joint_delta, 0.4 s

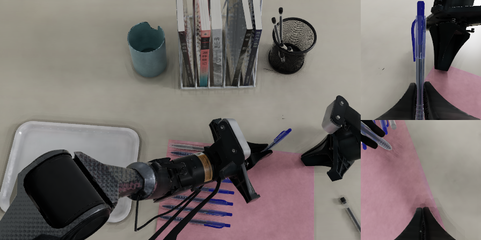R joints -18 119 -54 49 62 -110, 288 -240 14, -5 70 -72, 80 -40 -45, 0. L joints -52 126 -56 21 -45 -9, 288 -141 55, 37 -85 -39, -92 -39 -1, 7. Camera 3 -4 853, 40 2 -92, 1 -100 -2

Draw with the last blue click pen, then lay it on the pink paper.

R502498502492487504500 L516466491523550472493
